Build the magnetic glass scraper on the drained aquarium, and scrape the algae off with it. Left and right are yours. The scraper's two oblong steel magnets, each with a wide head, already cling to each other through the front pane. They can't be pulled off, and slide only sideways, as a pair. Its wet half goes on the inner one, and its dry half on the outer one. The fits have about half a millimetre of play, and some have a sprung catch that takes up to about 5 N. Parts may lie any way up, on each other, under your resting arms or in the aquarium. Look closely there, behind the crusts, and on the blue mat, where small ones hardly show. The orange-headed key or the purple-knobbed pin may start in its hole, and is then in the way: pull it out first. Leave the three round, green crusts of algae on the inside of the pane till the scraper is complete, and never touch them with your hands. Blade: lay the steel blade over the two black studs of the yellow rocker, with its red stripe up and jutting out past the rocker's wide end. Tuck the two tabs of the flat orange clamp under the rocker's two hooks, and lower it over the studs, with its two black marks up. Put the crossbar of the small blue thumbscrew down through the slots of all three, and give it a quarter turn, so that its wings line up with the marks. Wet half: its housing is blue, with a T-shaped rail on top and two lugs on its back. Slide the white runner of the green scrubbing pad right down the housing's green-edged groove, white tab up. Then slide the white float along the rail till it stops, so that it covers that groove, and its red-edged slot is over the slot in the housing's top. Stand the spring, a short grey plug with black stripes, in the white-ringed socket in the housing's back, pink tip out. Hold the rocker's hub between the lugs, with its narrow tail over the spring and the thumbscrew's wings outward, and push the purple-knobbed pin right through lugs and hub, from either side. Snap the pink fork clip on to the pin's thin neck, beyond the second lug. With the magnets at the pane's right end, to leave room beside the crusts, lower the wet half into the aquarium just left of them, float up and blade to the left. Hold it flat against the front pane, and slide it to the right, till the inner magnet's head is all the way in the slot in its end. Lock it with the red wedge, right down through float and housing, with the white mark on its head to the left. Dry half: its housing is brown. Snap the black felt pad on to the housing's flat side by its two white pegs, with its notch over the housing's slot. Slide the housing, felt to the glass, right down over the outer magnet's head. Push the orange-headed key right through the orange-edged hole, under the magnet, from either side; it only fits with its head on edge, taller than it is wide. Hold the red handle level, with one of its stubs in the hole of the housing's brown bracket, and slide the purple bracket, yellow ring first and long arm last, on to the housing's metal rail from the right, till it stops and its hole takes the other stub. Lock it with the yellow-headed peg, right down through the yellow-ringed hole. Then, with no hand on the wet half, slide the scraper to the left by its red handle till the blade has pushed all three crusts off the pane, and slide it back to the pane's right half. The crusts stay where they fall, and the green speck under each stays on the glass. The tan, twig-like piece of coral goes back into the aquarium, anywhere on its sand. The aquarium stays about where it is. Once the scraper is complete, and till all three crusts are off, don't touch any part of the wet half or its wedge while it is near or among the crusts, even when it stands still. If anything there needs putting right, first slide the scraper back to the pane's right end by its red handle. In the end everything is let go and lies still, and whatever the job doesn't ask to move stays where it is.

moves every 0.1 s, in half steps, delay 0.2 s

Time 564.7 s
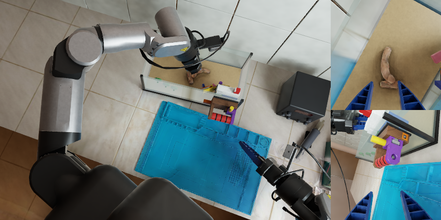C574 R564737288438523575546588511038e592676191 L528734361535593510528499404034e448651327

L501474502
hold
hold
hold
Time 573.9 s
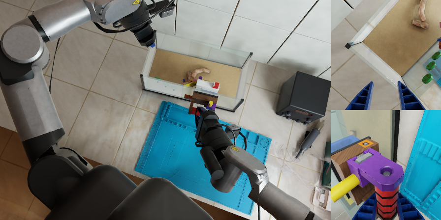C574 R525743320482566573482571432024e584675221 L487716370522597504551492414034e424642324

R441500515
R441500515
R446500512
R455500511
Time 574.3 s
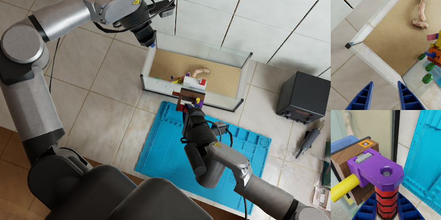C574 R514743323482566573482571432024e579679228 L487716370522597504551492414034e424642324

R463500509
R477500505
R482500504
R480500505
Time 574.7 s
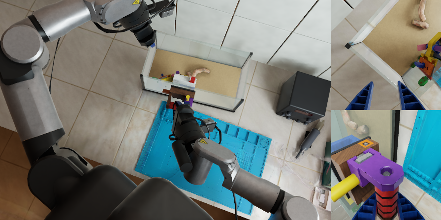C574 R508743324481565573482571432024e574681233 L487716370522597504551492414034e424642324

R482500504
R485500502
R485500502
R485500502
